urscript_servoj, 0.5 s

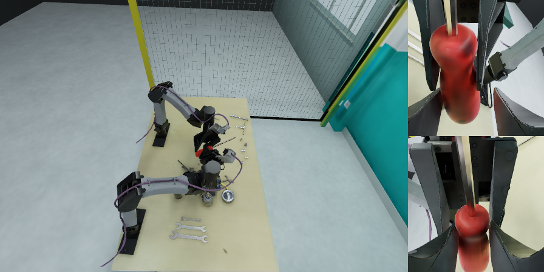R joints 23 102 77 22 -67 43, 340 14 285, 0 100 -3, 68 -2 -73, 27. L joints -21 95 61 34 69 -46, 306 14 261, 0 -100 -1, -69 -1 73, 47. Camera 371 -534 1057, -6 63 -77, 100 10 1
servoj([0.4085, 1.7878, 1.3403, 0.3772, -1.1678, 0.7556]) # right
rq_move(175) # right
servoj([-0.3601, 1.6657, 1.0608, 0.5870, 1.2029, -0.7967]) # left
rq_move(118) # left

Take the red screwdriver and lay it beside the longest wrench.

servoj([0.3507, 1.7309, 1.3043, 0.3376, -1.1624, 0.7276]) # right
rq_move(255) # right
servoj([-0.2779, 1.6490, 1.0541, 0.5056, 1.2114, -0.7179]) # left
rq_move(65) # left
